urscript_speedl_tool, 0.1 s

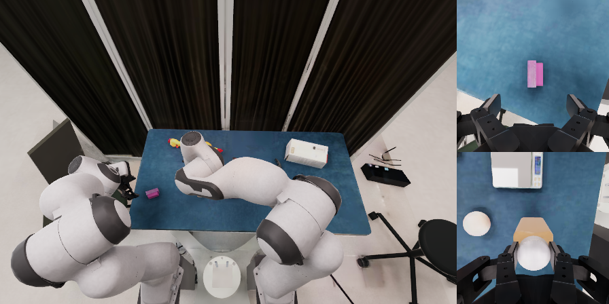R -118 1000 447, -1 100 -2, 2 -2 -100, 38. L -424 1056 428, 32 94 13, 36 0 -93, 85. Camera 1197, 1 86 51, 100 -2 0

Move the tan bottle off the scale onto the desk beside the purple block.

speedl(in_tool([-0.136, 0.033, 0.005, 0.00, 0.00, 0.00]), a=5) # right
rq_move(254) # right
speedl(in_tool([0.000, 0.000, 0.000, 0.00, 0.00, 0.00]), a=5) # left
rq_move(0) # left
